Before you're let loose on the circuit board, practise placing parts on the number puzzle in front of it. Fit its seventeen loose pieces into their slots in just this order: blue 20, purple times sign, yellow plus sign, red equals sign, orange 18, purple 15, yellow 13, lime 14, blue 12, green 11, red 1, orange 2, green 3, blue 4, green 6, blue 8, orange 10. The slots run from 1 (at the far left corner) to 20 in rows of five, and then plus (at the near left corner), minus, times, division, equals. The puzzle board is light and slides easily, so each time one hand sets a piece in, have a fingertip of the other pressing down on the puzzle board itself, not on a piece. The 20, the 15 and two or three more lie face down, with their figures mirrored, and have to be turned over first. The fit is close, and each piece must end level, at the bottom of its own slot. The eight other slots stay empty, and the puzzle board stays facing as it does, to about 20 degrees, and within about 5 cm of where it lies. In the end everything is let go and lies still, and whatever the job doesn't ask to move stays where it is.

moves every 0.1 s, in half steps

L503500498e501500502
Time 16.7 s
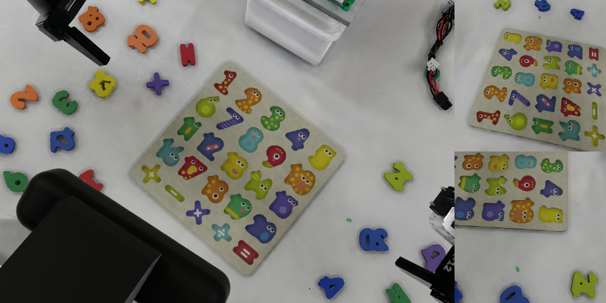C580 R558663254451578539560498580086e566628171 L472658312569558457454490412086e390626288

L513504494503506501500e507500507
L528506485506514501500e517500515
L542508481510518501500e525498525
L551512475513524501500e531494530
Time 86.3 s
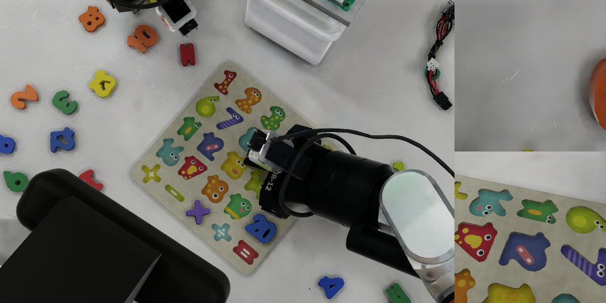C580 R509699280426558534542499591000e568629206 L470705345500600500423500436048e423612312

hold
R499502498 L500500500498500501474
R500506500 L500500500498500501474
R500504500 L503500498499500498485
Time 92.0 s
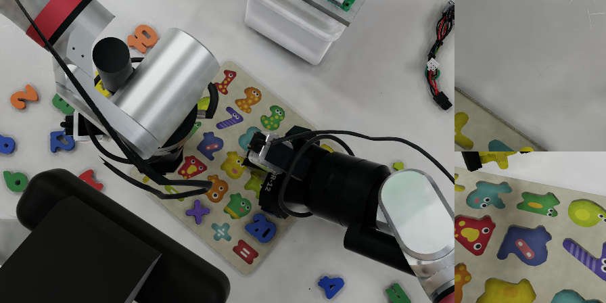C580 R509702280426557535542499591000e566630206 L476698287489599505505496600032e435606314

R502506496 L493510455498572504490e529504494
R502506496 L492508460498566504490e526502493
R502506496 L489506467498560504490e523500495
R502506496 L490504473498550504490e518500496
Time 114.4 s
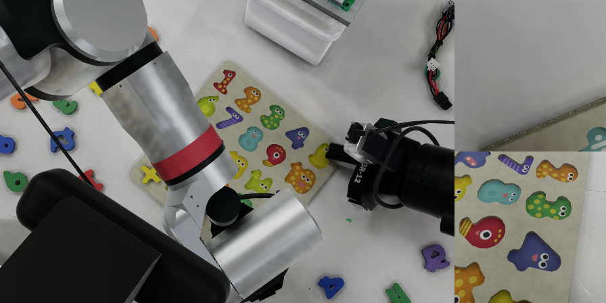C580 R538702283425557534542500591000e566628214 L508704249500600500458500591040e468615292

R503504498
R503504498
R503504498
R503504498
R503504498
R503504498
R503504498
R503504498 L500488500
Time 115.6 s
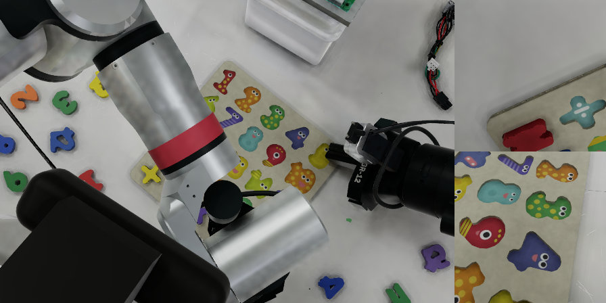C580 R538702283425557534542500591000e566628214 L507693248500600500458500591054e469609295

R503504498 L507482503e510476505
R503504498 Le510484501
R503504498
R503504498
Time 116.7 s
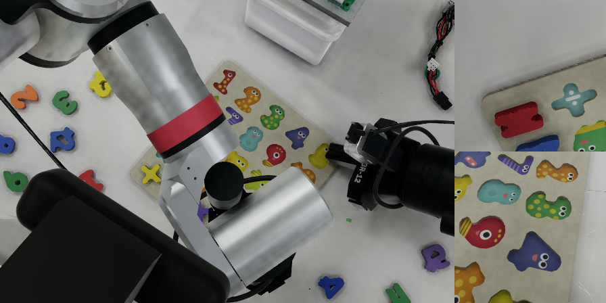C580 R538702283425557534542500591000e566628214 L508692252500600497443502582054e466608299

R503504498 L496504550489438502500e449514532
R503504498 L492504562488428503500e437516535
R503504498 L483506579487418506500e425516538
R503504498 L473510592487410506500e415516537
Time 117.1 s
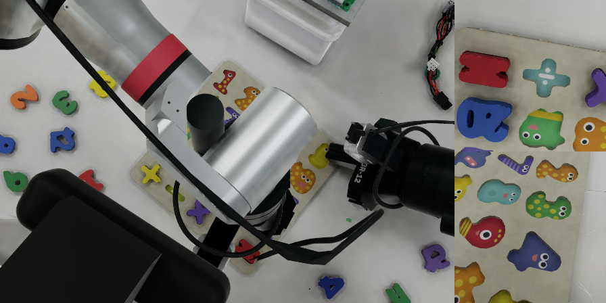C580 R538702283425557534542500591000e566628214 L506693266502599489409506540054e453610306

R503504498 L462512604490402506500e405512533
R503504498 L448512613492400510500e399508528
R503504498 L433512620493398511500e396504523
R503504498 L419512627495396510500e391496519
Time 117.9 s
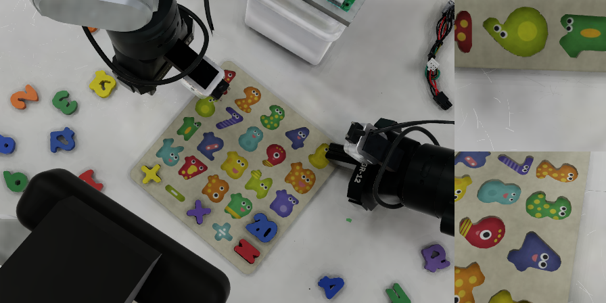C580 R538702283425557534542500591000e566628214 L475695314505599491449495414054e413608313

R503504498 L388488596506422510500e420470493
R503504498 L394484583506432510500e431468491
R503504498 L407484570507444507500e444470490
R503504498 L424484555509454506500e457474492
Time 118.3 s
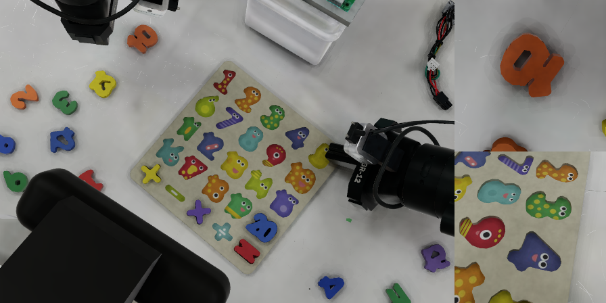C580 R538702283425557534542500591000e566628214 L455692331502600498494498400054e400602311

R503504498 L442486539506466506500e468480494
R503504498 L467492523504482502500e482488495
R503504498 L486496509500494500500e492496498
R503504498 L496500500
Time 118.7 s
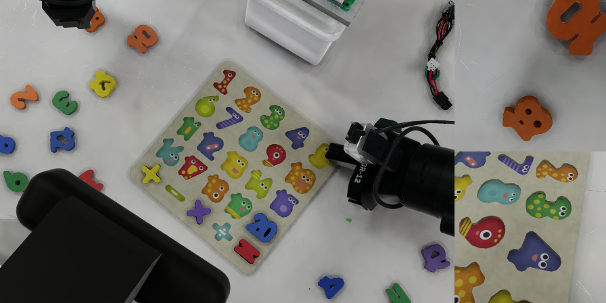C580 R538702283425557534542500591000e566628214 L449690335500600500505500400054e396600310

R503504498
R503504498
R503504498
R503504498
R503504498
R503504498
R503504498
R503504498 L500528504e507524496
R503504498 L500584504e521570480
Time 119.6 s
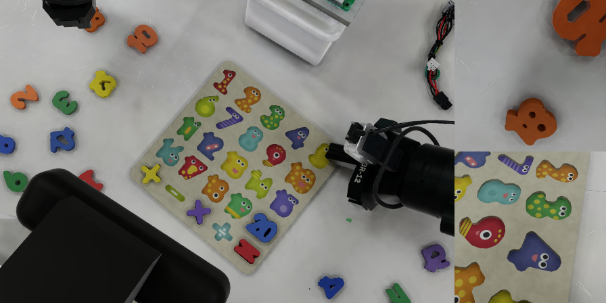C580 R538702283425557534542500591000e566628214 L449694336500600500505500400054e397602310

R503504498 L497602495e522582472
R503504498 L497560488e510544482
R503504498 L499514498
R503504498 L500500504
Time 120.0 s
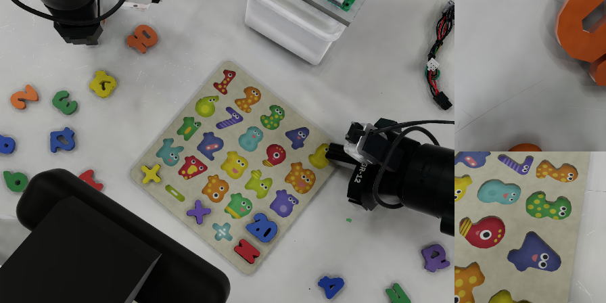C580 R538702283425557534542500591000e566628214 L448705334500600499506499400054e399611307

R503504498
R503504498
R503504498
R503504498
R503504498
R503504498
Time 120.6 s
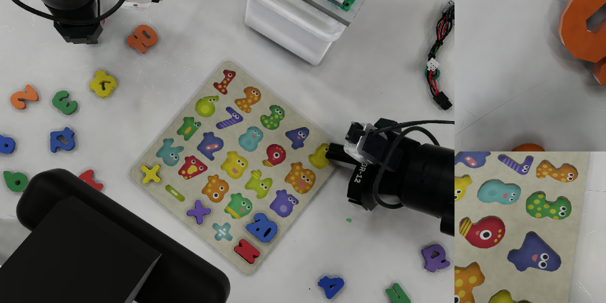C580 R538702283425557534542500591000e566628214 L448705335500600499505499400054e399611307

R503504498 L500500500501500502474
R503504498 L500500500501500502474
R503504498 L502500499500500500485
R503504498 L502500499500500500490
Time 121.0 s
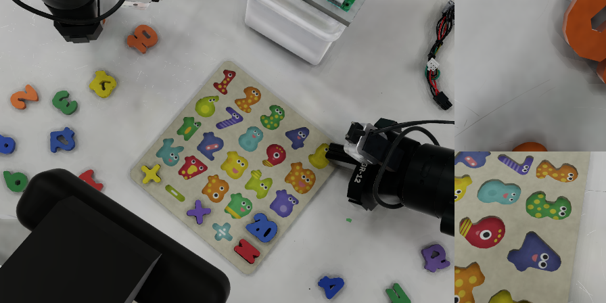C580 R538702283425557534542500591000e566628214 L448705335500600500506500400039e399611307

R503504498 L502500499500500500490
R503504498 L502500499500500500490
R503504498
R503504498
R503504498
R503504498
R503504498 L500488500
R503504498 L500476500
R503504498 L516444480501488494490
R503504498 L533420458503478489490
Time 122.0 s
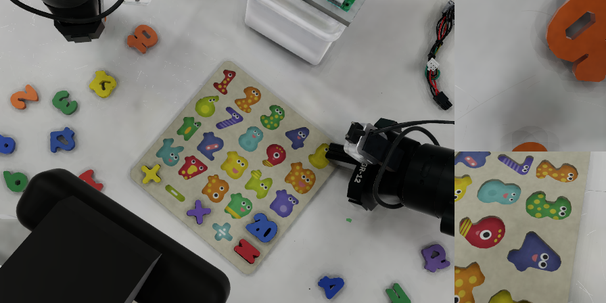C580 R538702283425557534542500591000e566628214 L451697332502600501512501401039e397607307

R503504498 L538412448503476489490
R503504498 L535414450503476489490
R503504498 L538412452504478488490
R503504498 L536414452505478490490
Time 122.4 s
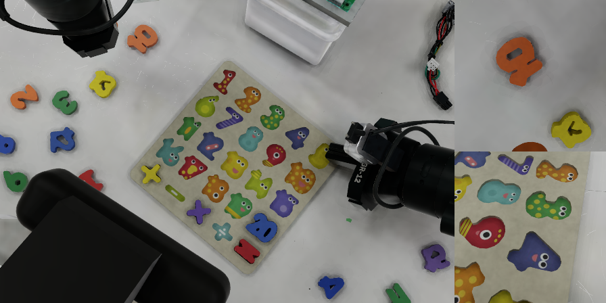C580 R538702283425557534542500591000e566628214 L459679321510599504530501405039e392600308

R503504498 L521450473503488493490
R503504498 L507484496e499484506
R503504498 Le500488504
R503504498
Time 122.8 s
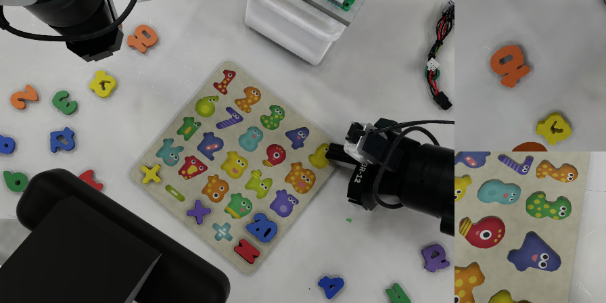C580 R538702283425557534542500591000e566628214 L461675319512599506532502405039e391598308

R503504498
R503504498
R503504498
R503504498
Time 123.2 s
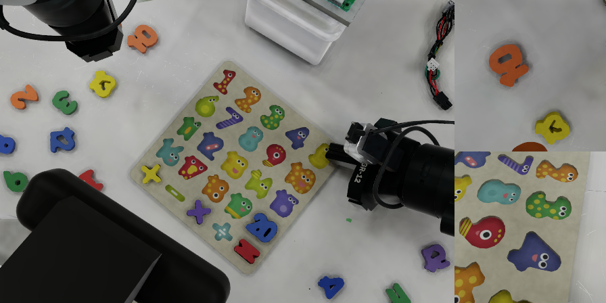C580 R538702283425557534542500591000e566628214 L461675319511599505533501405039e392598308

R503504498
R503504498 L504506495e506506501
R503504498 L518524479498496501490e517526501
R503504498 L539548457494496501490e539552502
R503504498 L559566432494496501490e558570499
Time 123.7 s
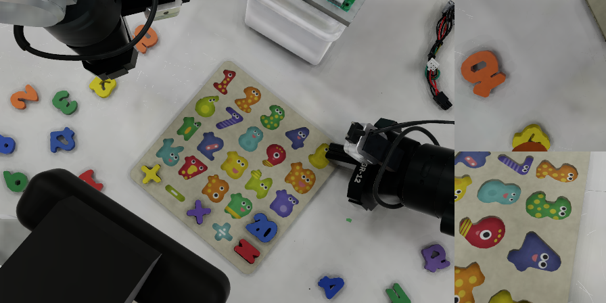C580 R538702283425557534542500591000e566628214 L466682313510599503536499407039e397605308

R503504498 L574572411494496501490e577580494
R503504498 L587570394e591584488
R503504498 L591562386e602578478
R503504498 L590550380503506498490e605568472
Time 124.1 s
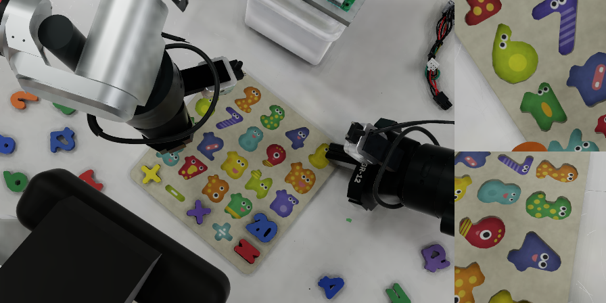C580 R538702283425557534542500591000e566628214 L482695291510600501538497408039e415620305

R503504498 L584536386507508496490e602556467
R503504498 L574524399507510496490e590542467
R503504498 L557512422507508496490e569528471
R503504498 L535504454507506496490e542516481
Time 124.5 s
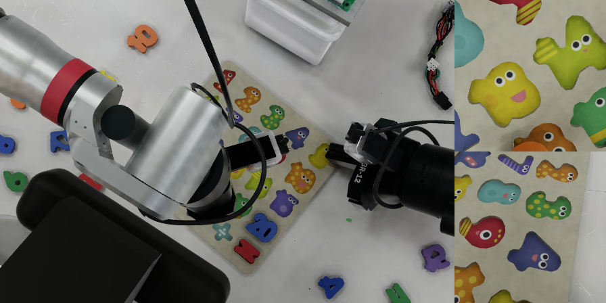C580 R538702283425557534542500591000e566628214 L495700272512599504534499406039e431628299

R503504498 L514502484e516506492
R503504498 L504500500
R503504498 L504500502
R503504498 L504500502
R503504498 L502498503
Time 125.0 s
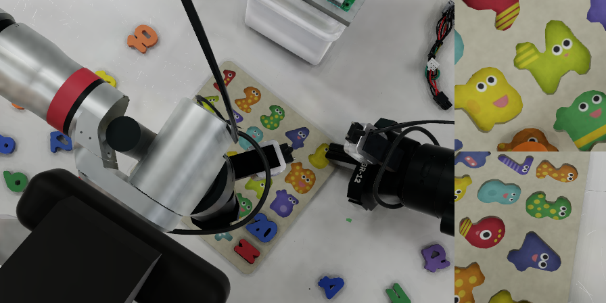C580 R538702283425557534542500591000e566628214 L496700271512599505533500406039e432629299

R503504498
R503504498
R503504498
R503504498
R503504498
R503504498 L500504500
R503504498 L500506500
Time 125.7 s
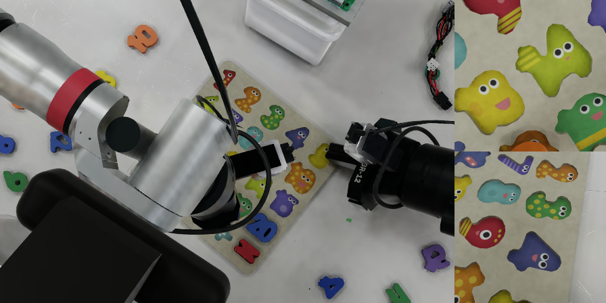C580 R538702283425557534542500591000e566628214 L496700271513599505533501406039e432629299

R503504498 L500506500
R503504498 L501508497
R503504498 L499508498
R503504498 L498508497
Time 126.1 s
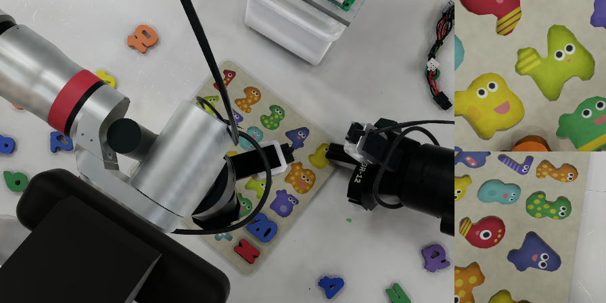C580 R538702283425557534542500591000e566628214 L496701271513599506533501406039e432629298

R503504498 L499508498
R503504498 L499508498
R503504498 L499506498
R503504498 L499506498
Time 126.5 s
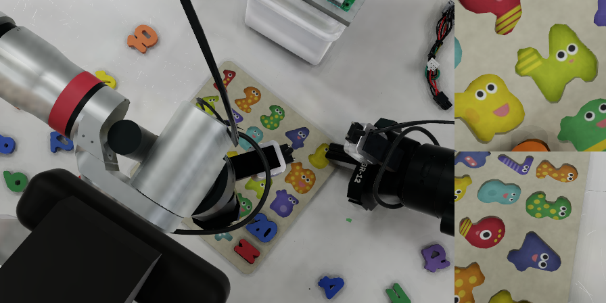C580 R538702283425557534542500591000e566628214 L496702271513599506533501406039e432630298

R503504498 L499508498
R503504498 L496506498
R503504498 L493504497
R503504498 L493502497e489508493
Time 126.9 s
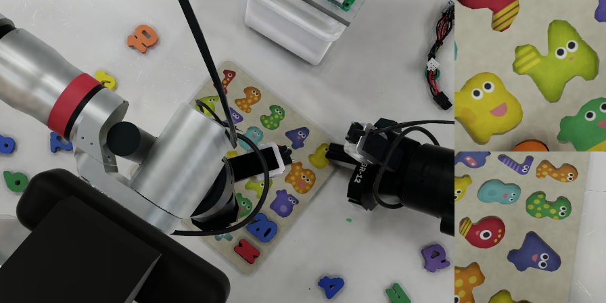C580 R538702283425557534542500591000e566628214 L496703271513599506533501406039e432630298

R503504498 L493500497e487508491
R503504498 L498500497497498502490
R503504498 L499502498496498505490
R503504498 L500502500495498508490
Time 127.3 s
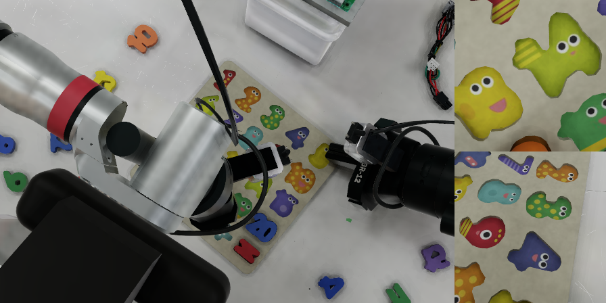C580 R538702283425557534542500591000e566628214 L495703271511599504533501406039e432631297

R503504498 L502500499496500509490
R503504498 L502500499496500509490
R503504498 L502500499495498508490
R503504498 L502500499495498508490
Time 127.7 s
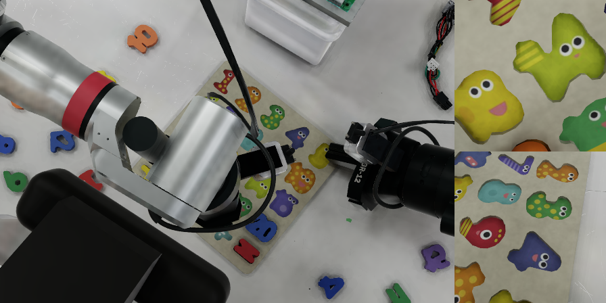C580 R538702283425557534542500591000e566628214 L495704271505600503534501406039e435630297

R503504498 L502500499495500508490e522484512
R503504498 L502500499495500508490e524480516
R503504498 L500500500497500507490
R503504498 L500502500
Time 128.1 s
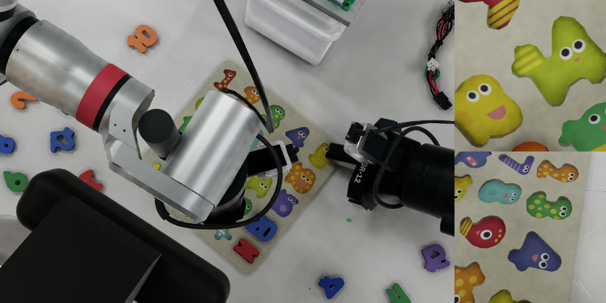C580 R538702283425557534542500591000e566628214 L496704271501600501533500406039e439628298

R503504498
R503504498 L499504498e511488510
R503504498 Le512484511
R503504498
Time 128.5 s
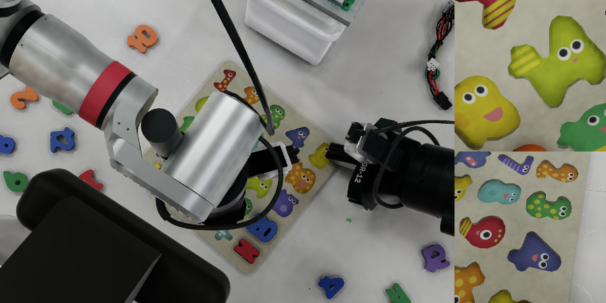C580 R538702283425557534542500591000e566628214 L496704271501600500533500406039e440626299

R503504498
R503504498
R503504498
R502504496
R502504496
R501504497
R502504499
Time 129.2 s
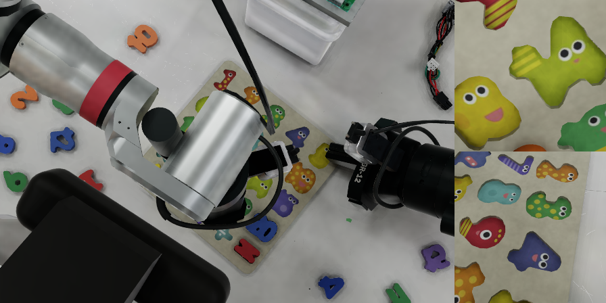C580 R538702283426557534542500591000e566628214 L496704271500600500534500406039e440626300

R501504497 L500500500500500500514
R503504498 L500500500500500500506
R501504497
R502504496
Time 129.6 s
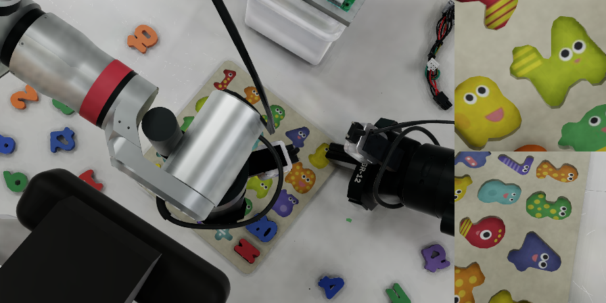C580 R538702283426557534542500591000e566628214 L496704271500600500534500406045e440626300

R501504497
R501504497
R501504497
R501504497
R501504497
R501504497
R501504497
R500490500 L500488500
R500476500 L500476500
R518444479505488492540 L483446518489502505506
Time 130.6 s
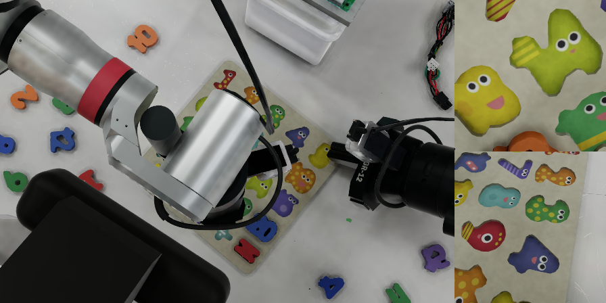C580 R539699282426559533541500591005e568626212 L494701271499600498533498406046e440625301

R534420460508476483540 L465420538478502509506
R530448472506482487540 L478446537487500506500e481446545
R506482491502494496525 L498482515e502468522
R494498499501498502512
